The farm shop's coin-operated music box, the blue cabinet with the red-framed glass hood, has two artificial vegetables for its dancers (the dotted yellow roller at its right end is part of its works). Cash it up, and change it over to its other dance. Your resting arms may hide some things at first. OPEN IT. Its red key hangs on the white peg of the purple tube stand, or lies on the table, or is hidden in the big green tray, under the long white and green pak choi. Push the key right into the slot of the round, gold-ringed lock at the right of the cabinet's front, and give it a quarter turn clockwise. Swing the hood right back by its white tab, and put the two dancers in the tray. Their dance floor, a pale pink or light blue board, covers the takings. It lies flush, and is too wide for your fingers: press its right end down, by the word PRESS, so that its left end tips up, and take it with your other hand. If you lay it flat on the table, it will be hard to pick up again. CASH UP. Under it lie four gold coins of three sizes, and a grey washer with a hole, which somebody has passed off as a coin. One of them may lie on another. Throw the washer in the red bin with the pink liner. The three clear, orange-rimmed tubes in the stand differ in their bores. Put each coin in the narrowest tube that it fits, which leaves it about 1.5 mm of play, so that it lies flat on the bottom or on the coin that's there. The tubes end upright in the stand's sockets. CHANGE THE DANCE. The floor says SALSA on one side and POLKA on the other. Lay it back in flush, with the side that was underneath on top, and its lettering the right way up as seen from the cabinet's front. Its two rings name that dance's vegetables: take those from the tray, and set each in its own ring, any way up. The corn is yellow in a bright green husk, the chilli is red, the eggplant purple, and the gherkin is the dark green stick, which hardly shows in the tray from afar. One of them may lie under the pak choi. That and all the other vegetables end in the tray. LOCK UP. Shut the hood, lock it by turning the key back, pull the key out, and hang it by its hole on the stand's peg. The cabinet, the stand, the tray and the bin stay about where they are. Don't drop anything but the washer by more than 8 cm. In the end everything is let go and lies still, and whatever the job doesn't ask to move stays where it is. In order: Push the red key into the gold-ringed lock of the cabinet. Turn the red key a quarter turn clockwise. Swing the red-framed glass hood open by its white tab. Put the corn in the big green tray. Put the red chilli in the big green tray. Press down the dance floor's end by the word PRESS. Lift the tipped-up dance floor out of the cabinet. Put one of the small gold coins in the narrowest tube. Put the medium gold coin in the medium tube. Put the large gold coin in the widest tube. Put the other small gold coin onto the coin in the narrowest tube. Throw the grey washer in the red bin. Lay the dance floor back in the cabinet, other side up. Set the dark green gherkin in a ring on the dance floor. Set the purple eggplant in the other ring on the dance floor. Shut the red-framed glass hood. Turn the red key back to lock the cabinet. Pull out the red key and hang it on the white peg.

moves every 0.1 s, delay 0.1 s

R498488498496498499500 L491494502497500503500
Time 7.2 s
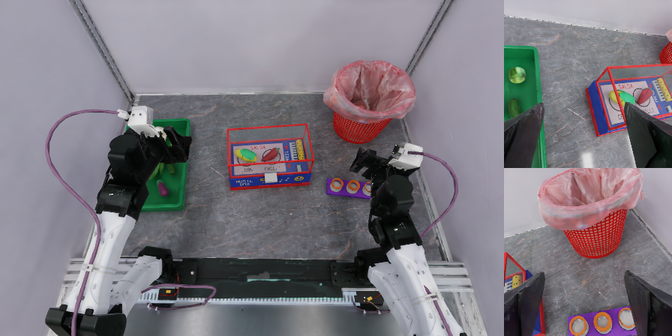C560 R579671363526501597596515475082 L442659370523525594594471484081

R496475497492496499500 L482488504494500506500
R492469495488493498500 L468487506489501511500
R488464493486490498500 L463491507486503514500
R488481490482489497500 L462508504482506516500
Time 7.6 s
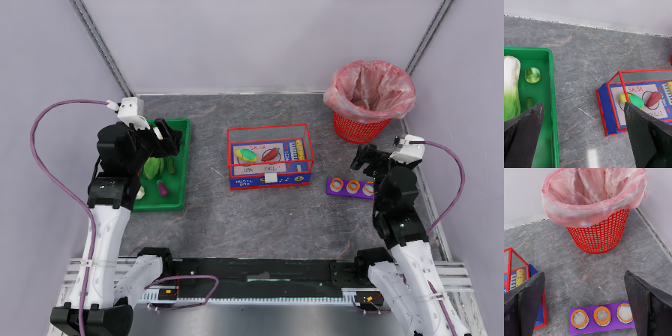C560 R576664363521509597597512478082 L432653373516532594597477491081

R488496488478488496500 L465521501480508516500
R491504489481490497500 L477523497484509512500
R491504488483491497500 L481524496487509511500
R491501488485491497500 L482525497489508510500
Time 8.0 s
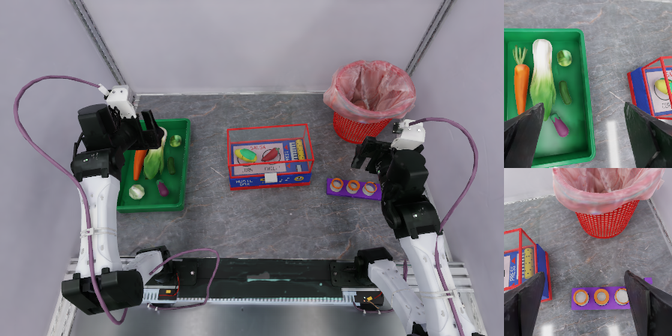C560 R574664361513526596599506485082 L421660375512550586599487493081

R491495489487491497500 L480526500490507510500
R489493489485489497500 L477526503490506510500
R487495488483488496500 L478523503491506510500
R490494490487490497500 L486513502494506508500
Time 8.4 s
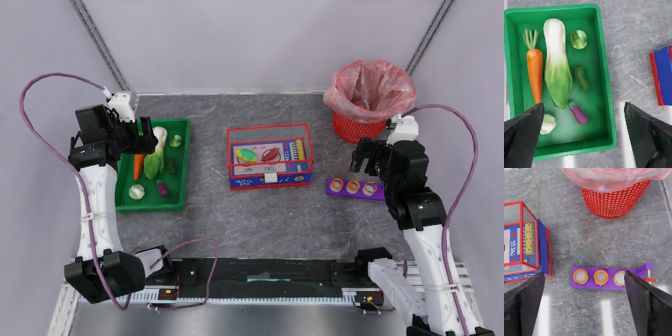C560 R570666358505543590600502494082 L413670376509562578600496491081

R490497489485490497500 L493504501498505505500
R489499487483489497500 L499496500501504503500
R488500487484488497500 L500493500502503502500
R490503488487489497500 L500493500
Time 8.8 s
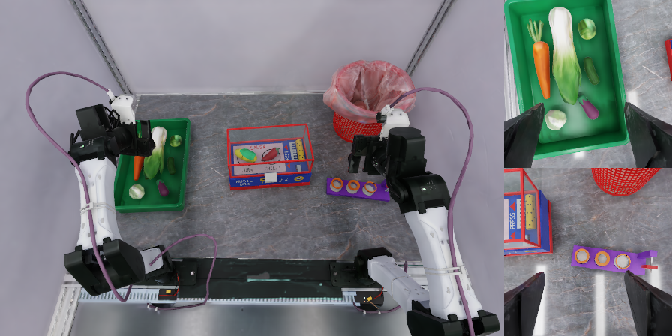C560 R568668356499560580600499502082 L411673376509566575599500488081

R491508487489491498500 L500493500
R492506489492492498500 L501493500
R492501493495493499500 L502496499
R493498495497493499500 L502498499
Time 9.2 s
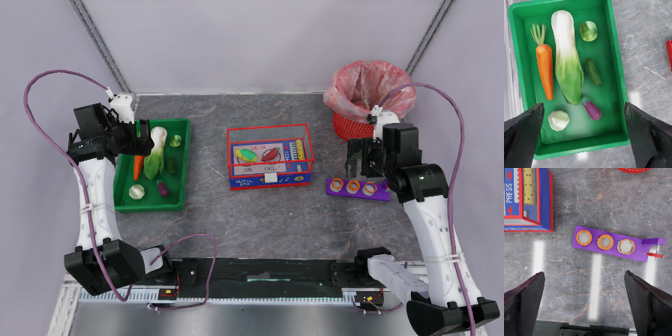C560 R566674352495570572600498508082 L411672376509565576599501487081

R493497496497493499500 L502499499
R493497496496493499500
R493497496496494499500
R494493498499495500500
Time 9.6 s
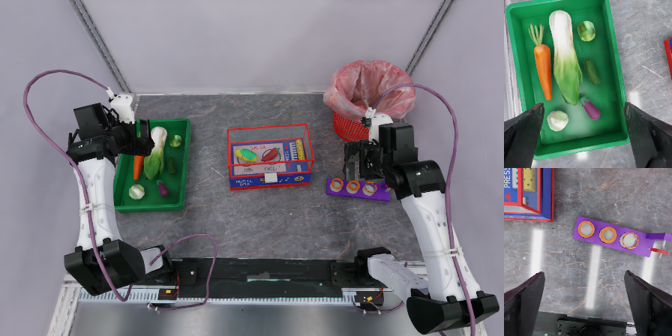C560 R565677351493575566599498513082 L411672376510565576599501486081

R495490498501496500500
R496487499503497500500
R496487500503497500500
R497486501504497501500
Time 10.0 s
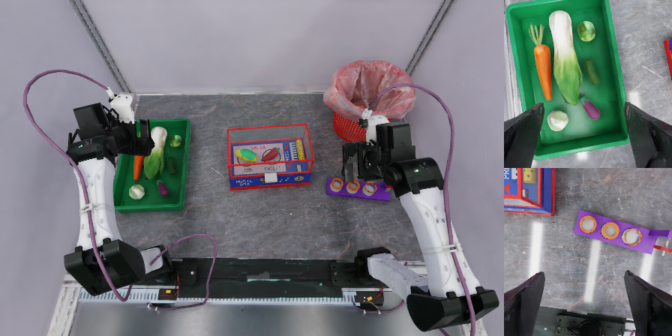C560 R564678350493576565599498514082 L411672376510565576599501486081

R497486501504498501500
R498488501503498501500
R499493500
R499497499
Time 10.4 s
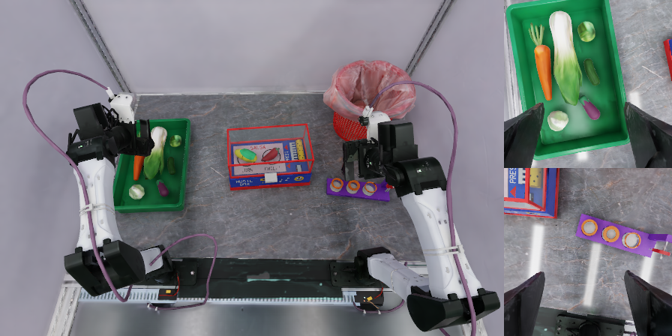C560 R564674351491574567599498516082 L411671376510564576599501486081

hold
hold
hold
hold
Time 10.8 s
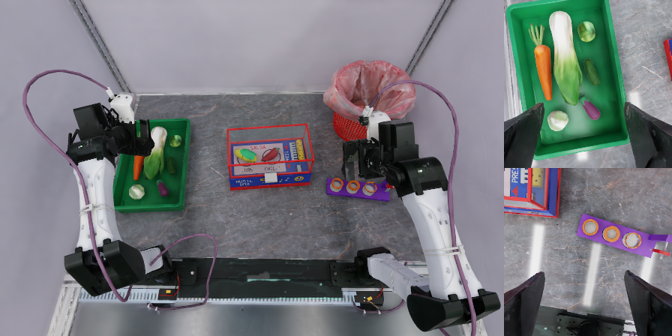C560 R564674350490574566599498516082 L411671376510564576599501486081

hold
R503501501498497497460 L500501503
R506502502495494494460 L501501505
R510508503491490490460 L501501505
R513515504487486486483 L499501504
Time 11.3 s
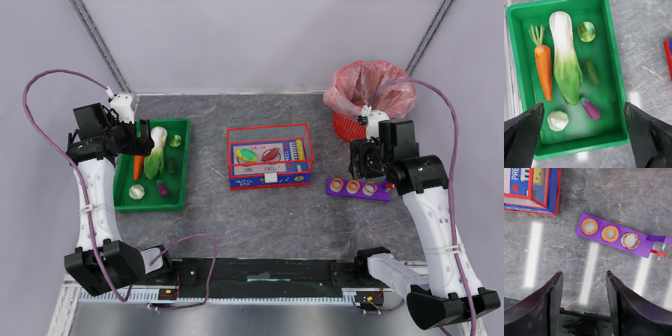C560 R564674351490575565598496520041 L411671376510564576599501486081

R516522502484484484488 L499502504
R517524500483482483500 L499502504
R518524499484481483500 L499502504
R518524499484481483500 L499502504
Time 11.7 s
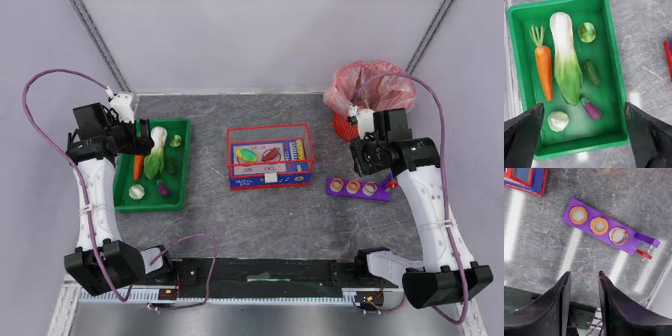C560 R568680352493586550591485539027 L411671376510564576599501486081

R518523499484480483500 L499501503
R519523500484480482500
R520523500484481482500
R522523499484481481500
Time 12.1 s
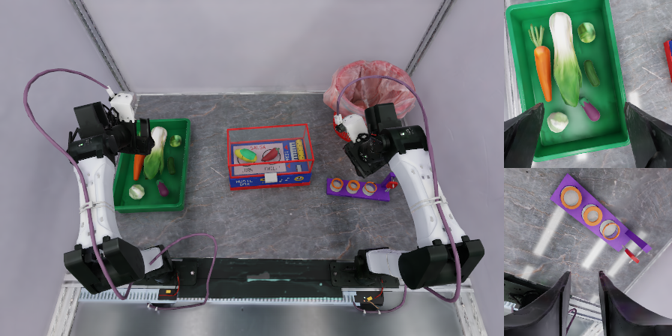C560 R572687352497593536579480558027 L411671377510564576599500487081

R522521499483481481500
R522521499483481480500
R522520498483481480500
R522519498483481480500
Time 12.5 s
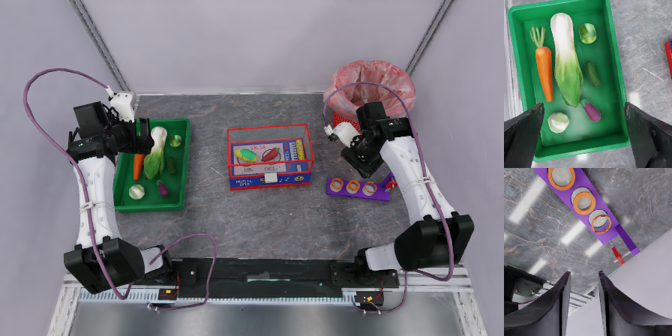C560 R578693353507597522564479574027 L411671377509564576599501487081

R522519497482480480500
R522520496481480480500
R522520496481480479500
R522520495481480479500
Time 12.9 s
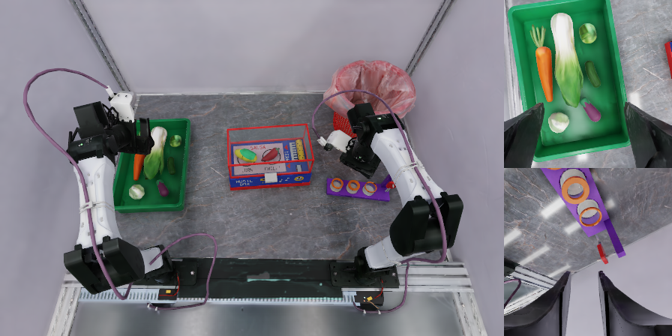C560 R583697356519597513546480587027 L411671377509564576599501487081

R523521493480480479500
R524524491478480478500
R525526491478481478500
R525525492479482479500
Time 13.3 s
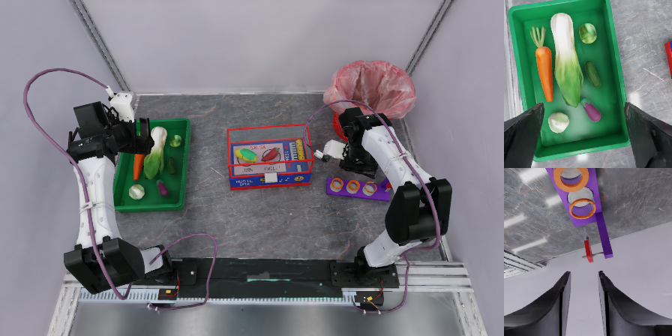C560 R589702357533594503526488596027 L411671377509564576599501487081

R521519492484486484500
R520516491489490488500
R518514490492494492500
R518514488493497493500
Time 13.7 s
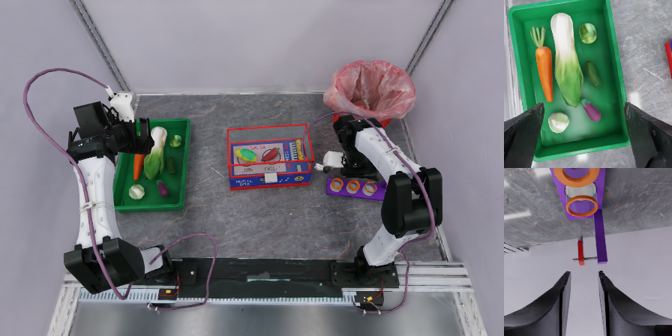C560 R592706357541591500515494599027 L411671377509564576599501487081

R516513488494498494500
R517512488494500494500
R517512487494500495500
R517511487494500495500
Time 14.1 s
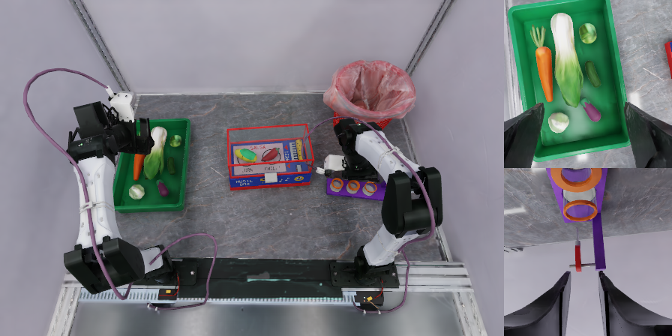C560 R594709358542591500512494599027 L411671377509564576599501487081

R517512485494500495500
R515509485494500495500
R512507486494500495500
R510504486494501495500
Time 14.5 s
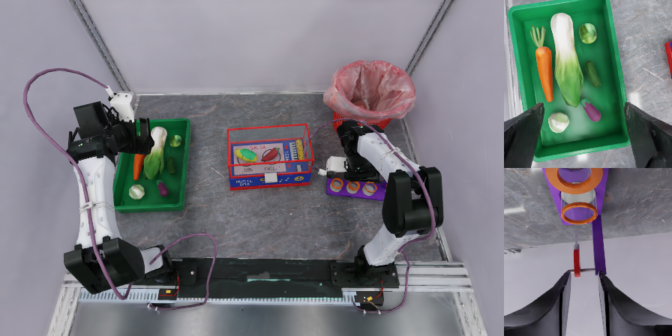C560 R596710358543591500512494599027 L411671377509564576599501487081

R510504486494501495500
R510504485494501495500
R510504485494501495500
R509504486494501496500
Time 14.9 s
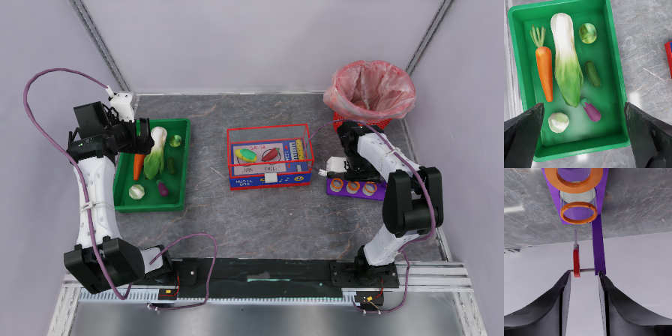C560 R597711357544590499512495599027 L411671377509564576599501487081

R506502490496501497500
R503500494497500498500
R501500495
R500500496
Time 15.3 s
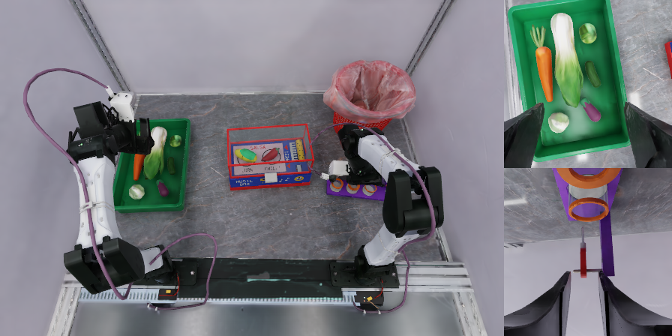C560 R599711355547588496512498599027 L411671377509564576599501487081

R500500498
hold
hold
hold
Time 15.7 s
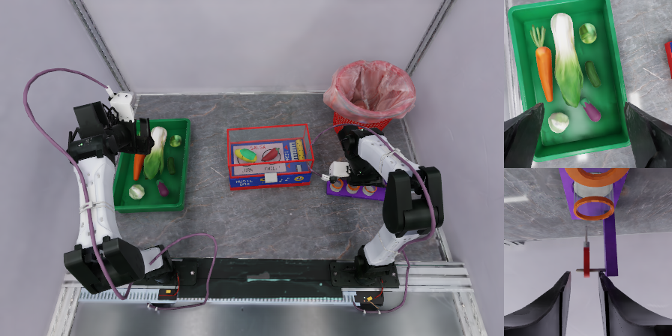C560 R599711354547588495512499599027 L411671377509564576599501487081

hold
R504504500
R509508500
R513511499
R515513502
R509509505503499501500
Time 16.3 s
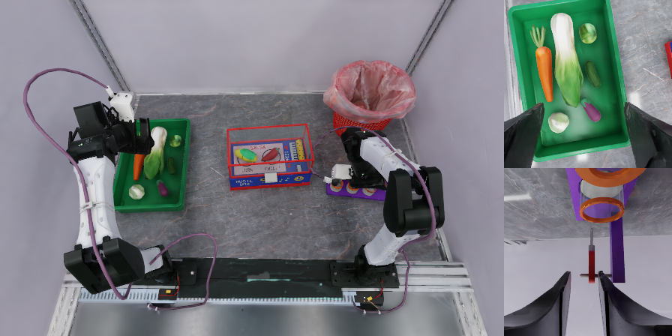C560 R602713352547588492513502599027 L411671377509564576599501487081

R508508507504498501500
R506507508504498500500
R507508506504499500500
R505505506504499500500
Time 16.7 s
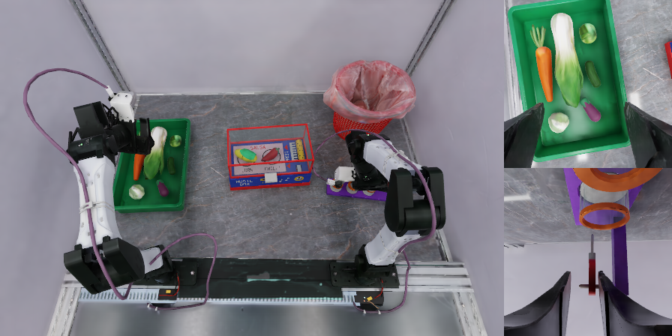C560 R604716352546588493512502599027 L411671377509564576599501487081

R505505506504500500500
R506505506504500500500
R507506506503500500500
R507507505503499500500
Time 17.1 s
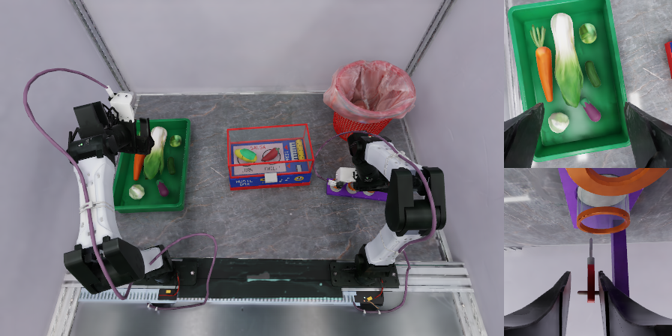C560 R606718352546589493513501599027 L411671377509564576599501487081

R505505506503499500500
R502504505
R501502506
R501501506
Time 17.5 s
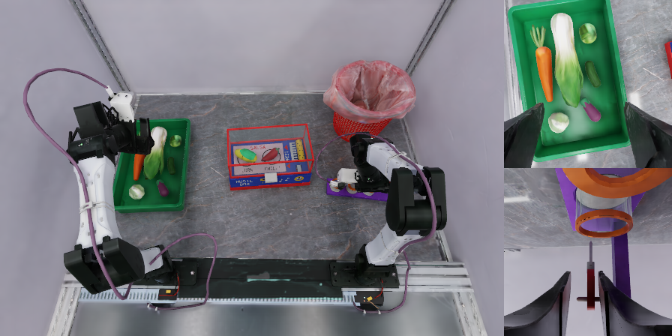C560 R607719352546589494512501599027 L411671377509564576599501487081

R501501505
R501501504
R501501504
R501501502
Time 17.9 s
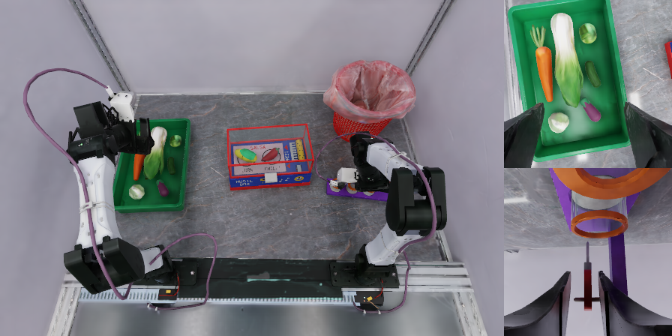C560 R607719353546589495512499599027 L411671377509564576599501487081

hold
hold
hold
hold
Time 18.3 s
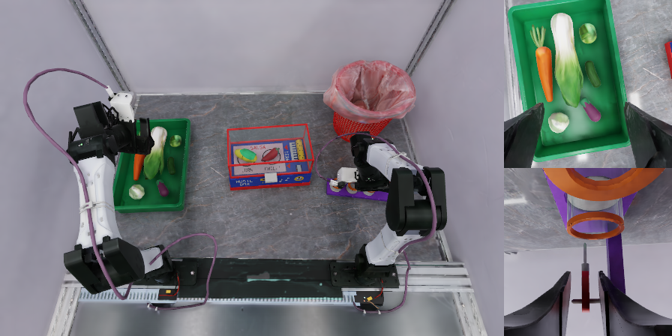C560 R607719353546589496512499599027 L411671377509564576599501487081

R500499500500500500473
R500499500500500500473
R500499500500500500484
R500499500500500500494
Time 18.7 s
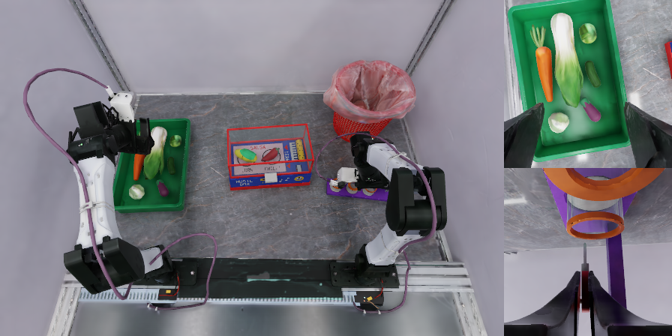C560 R607719353546589496512499599007 L411671377509564576599501487081

R500499500500500500494
R500499500500500500494
R500497500499499498494
R499495499498498497494
R499495499498498497494
R499496499498499498494
R499496494496499499494
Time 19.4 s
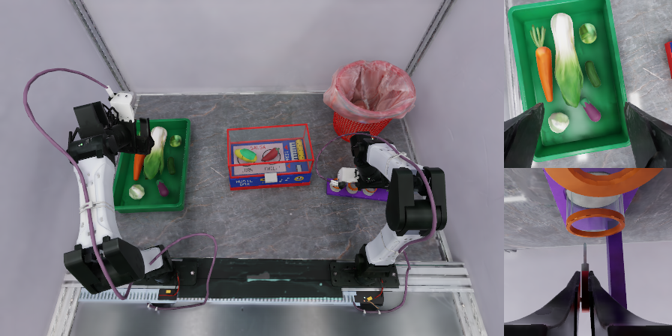C560 R608719353547588496511499599007 L411671377509564576599501487081

R498496490494499499494
R497496485491499500494
R497496481489499500494
R497496479488500501494
R497496477487500501494
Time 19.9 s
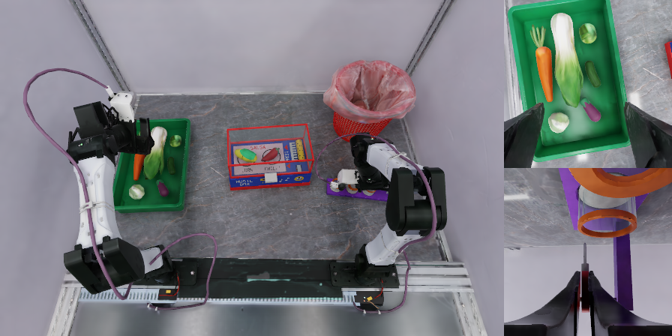C560 R607719351547588492511503599007 L411671377509564576599501487081

R496496475486501502494
R495496472485501503494
R496496477488501503494
R496497483491500502494
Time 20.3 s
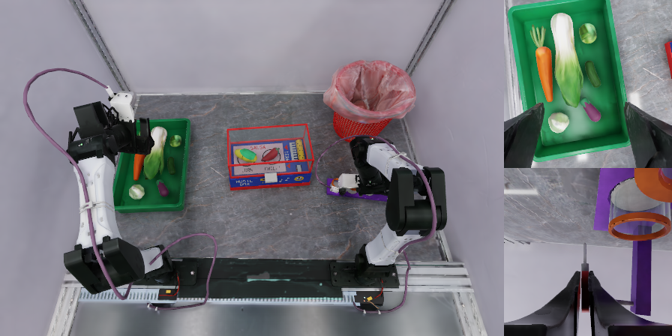C560 R607718346545588484511513599007 L411671377509564576599501487081

R489495490498503504494
R483494493503506507494
R474494495509510511494
R467493496514514514494
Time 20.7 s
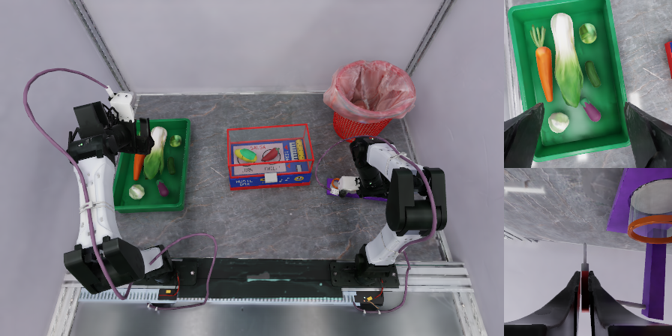C560 R605718343542589481514515598007 L411671377509564576599501487081

R461494498518517516494
R458496498519518518494
R457499499519519519494
R456501499520520519494
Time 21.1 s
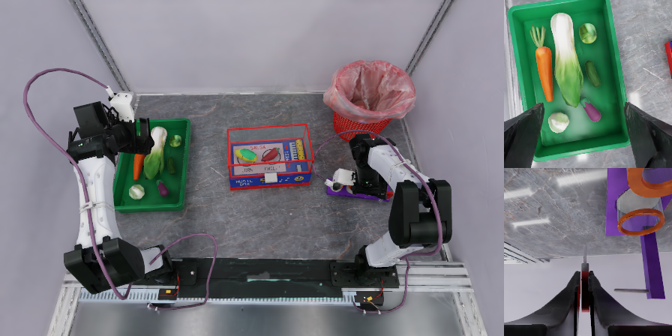C560 R596716343529595493526500596007 L411671377509564576599501487081

R456503500520520519494
R455503501520520520494
R455502503520520520494
R455501505521520520494
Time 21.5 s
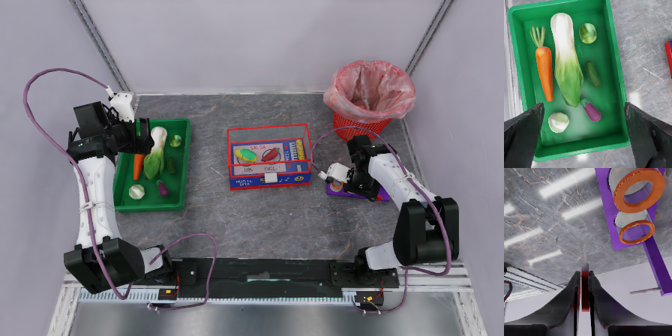C560 R586717342516599507542487590007 L411671377509564576599501487081

R455500506521520521494
R455499506522520521494
R455498507522520521494
R454497508522519521494
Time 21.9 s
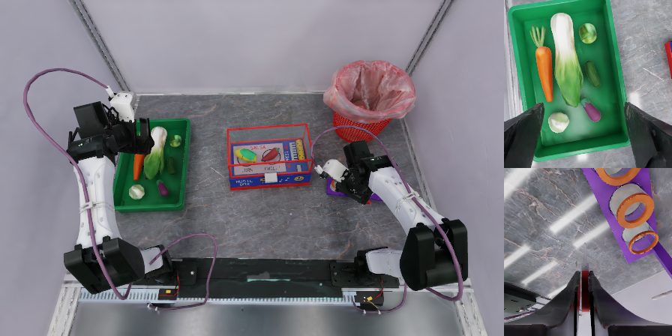C560 R576717341505597524558478578007 L411671377509564576599501487081

R454497510522519522494
R455496511522520522494
R455496511522520523494
R455495512522520523494
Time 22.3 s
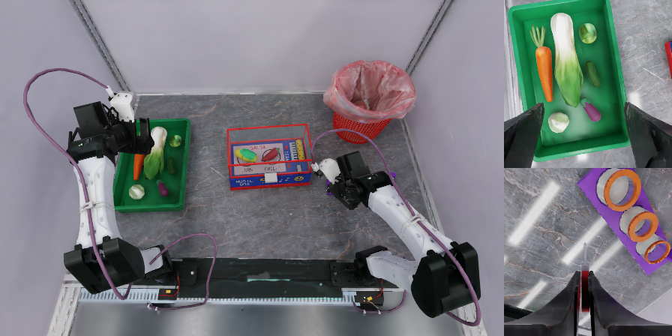C560 R565718341496591541572474564007 L411671377509564576599501487081

R457495513523521522494
R458494514523522522494
R459494515524522522494
R459493516525523523494
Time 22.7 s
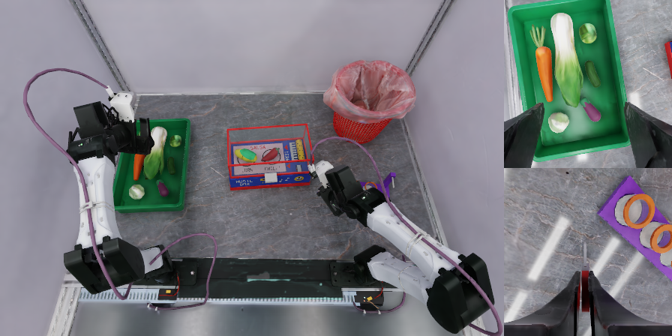C560 R554720341491582557584475548007 L411671377509564576599501487081

R460490516525523523494
R460487516526524524494
R460484516526524525494
R461484515526524525494
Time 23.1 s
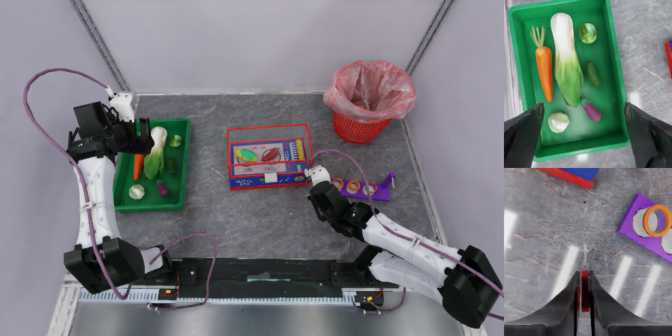C560 R544721343491568573593479530007 L411671377509564576599501487081

R465491519523523524494
R470495522521521522494
R476495522518517520494
R480491522514512517494
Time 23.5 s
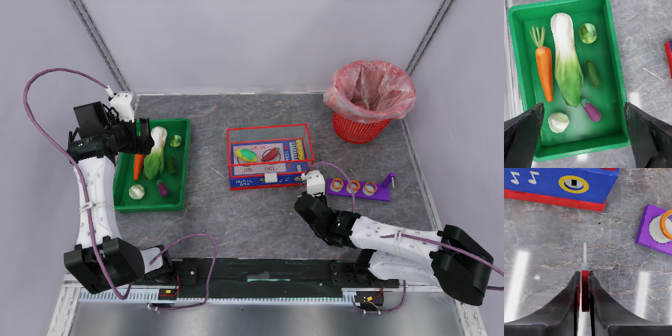C560 R537723346497556583598485514007 L411671377509564576599501487081

R483487521511507515494
R486487520508505512494
R488490518506503510494
R490492517505502508494
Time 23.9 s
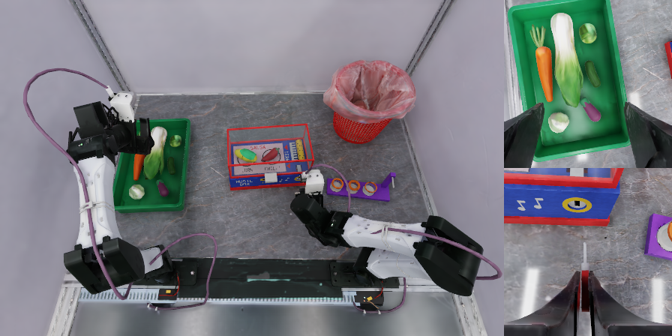C560 R535723351499550587600492506007 L411671377509564576599501487081

R489492516505501507494
R488492516504499506494
R487493514503498506494
R487492511503498506493
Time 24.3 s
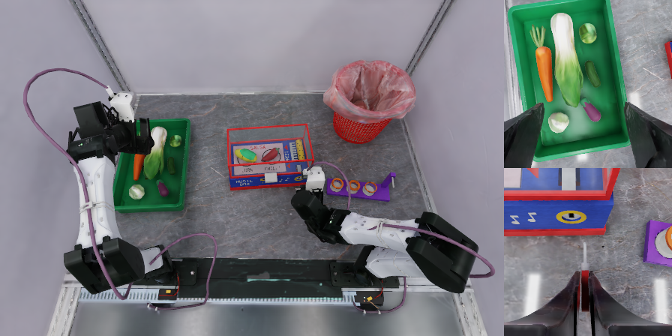C560 R535723354501548587600492503008 L411671377509564576599501487081

R486491508503498506494
R485490506503497506494
R486490506503498506494
R486491506503498506493
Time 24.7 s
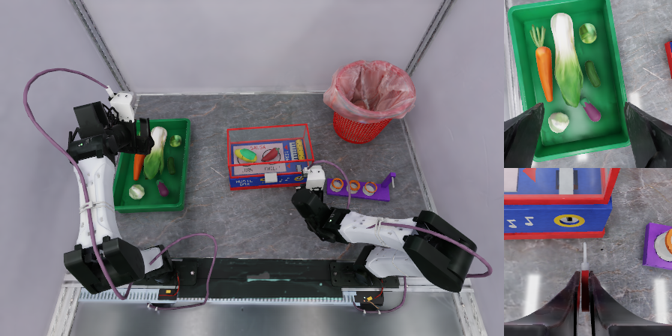C560 R535723355501548588600493503007 L411671377509564576599501487081

R487491506503498506494
R489492505502498505494
R491492504502499504494
R494494503
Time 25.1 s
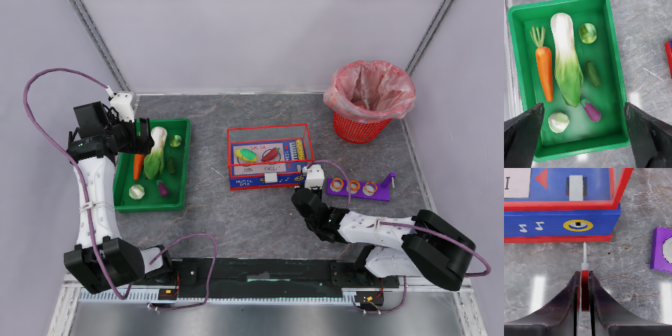C560 R532722356497547588600497505008 L411671377509564576599501487081

R497496502
hold
hold
hold
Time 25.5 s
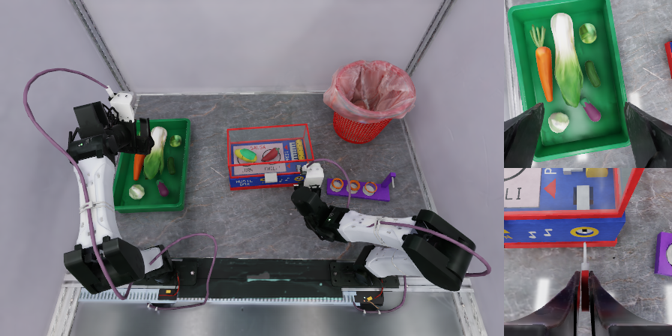C560 R532721357497546589600498505008 L411671377509564576599501487081

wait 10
R501501502
R500501505
R499500507
R499499509499500500493
R499498508
R498497506
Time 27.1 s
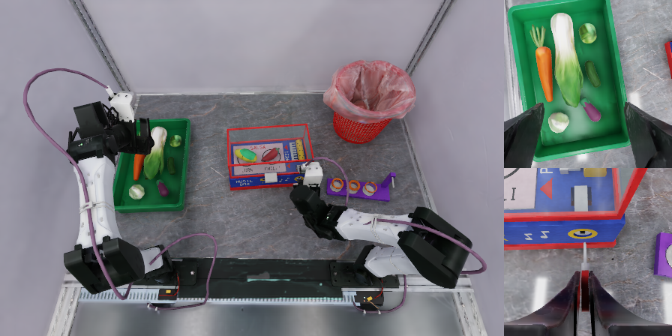C560 R532721359498547588600498503008 L411671377509564576599501487081

R498499502
hold
hold
hold
hold
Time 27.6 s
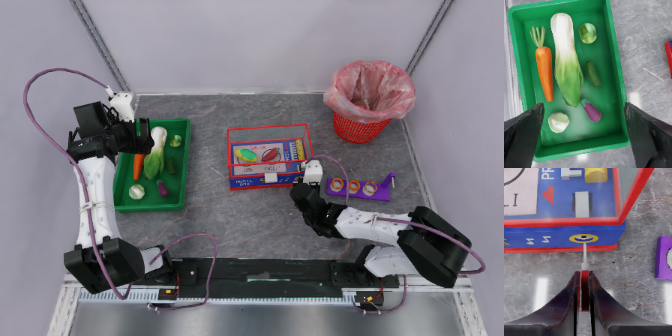C560 R531721359497547588600498504008 L411671377509564576599501487081

R499499504
R499499506
R499498509
R497497509
